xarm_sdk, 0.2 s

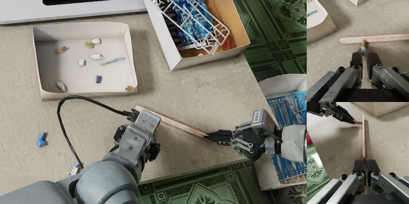R 416 -174 14, 35 79 -50, 91 -41 0, 4. L 448 -41 16, 71 -44 -56, -53 -85 0, 8. Camera 3 199 855, 50 -26 -83, -13 -97 22
right.set_servo_cartesian([415.8, -173.6, 14.4, -179.9, -59.7, 65.9])
right.set_gripper_position(32)
left.set_servo_cartesian([447.8, -41.3, 15.6, -180.0, -56.2, -31.9])
left.set_gripper_position(63)

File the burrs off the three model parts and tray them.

right.set_servo_cartesian([415.6, -173.5, 14.1, -179.9, -59.8, 65.9])
right.set_gripper_position(0)
left.set_servo_cartesian([437.7, -35.7, 32.0, -180.7, -55.4, -30.2])
left.set_gripper_position(0)
